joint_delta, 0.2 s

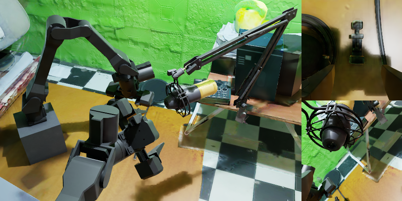R joints 46 38 32 -14 21 48, 237 -145 379, 87 38 -31, 12 -77 -63, 85. L joints -13 116 62 -26 -16 -52, 369 267 98, 21 24 -95, 66 -75 -4, 44. Camera -22 -620 927, 36 67 -64, 88 -47 0

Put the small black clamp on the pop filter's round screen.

R500500500500500500501 L485554505530484491499
